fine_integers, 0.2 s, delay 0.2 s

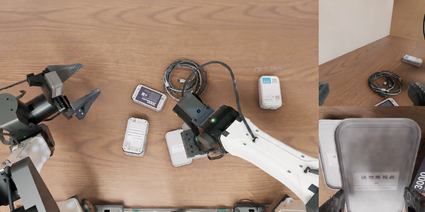R 194 -56 76, 4 7 -100, 25 -97 -6, 59. L 322 227 228, 57 -82 0, -82 -57 2, 75. Camera 26 38 890, 33 2 -95, 0 -100 -2
19381,-5584,7603,-30500,-3889,-786,5912,32170,22660,22790,16480,-8416,16242,7518

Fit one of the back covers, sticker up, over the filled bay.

20493,-5752,10143,-26373,-3784,-2436,5446,32165,22651,22764,16479,-8418,16242,7572
